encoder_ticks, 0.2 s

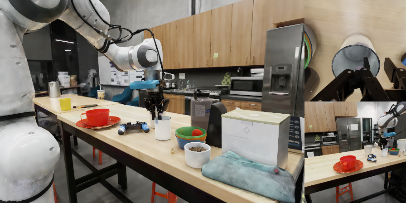R joints -10 -6 2 -122 -1 117 2, 514 -74 93, -1 -3 -100, 15 99 -3, 31. Camera -180 -476 294, 84 51 -15, 51 -86 -4
1937,1980,2072,655,2033,3375,2066,31

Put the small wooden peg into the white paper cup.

1934,1957,2069,705,2038,3308,2076,31
